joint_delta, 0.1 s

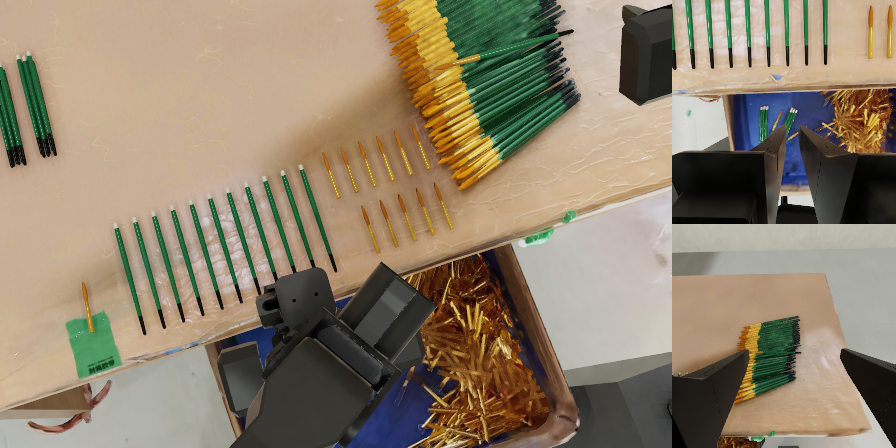R joints 0 69 75 -45 0 1, 352 -308 280, 77 1 -64, 0 -100 -2, 86. L joints -58 97 63 -46 -13 -54, 207 54 47, 28 -2 -96, -4 -100 0, 11. Camera 138 58 805, 23 -8 -97, -32 -95 0

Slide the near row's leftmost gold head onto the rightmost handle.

R500500500500500500501 L516636673466501507503
